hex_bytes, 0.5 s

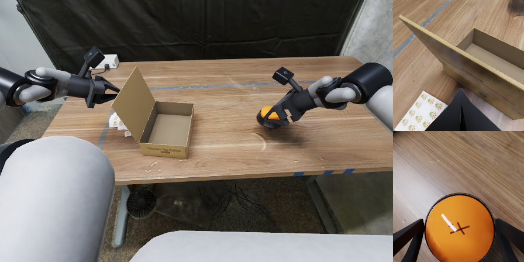R 244 406 468, -47 77 43, 68 1 73, 78. L -228 343 481, 73 53 44, 51 0 -86, 0. Base. Camera 507, 0 72 69, 100 0 0

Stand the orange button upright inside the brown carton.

9F362D8D78CA8056C461B800800800800800800FFF800800800
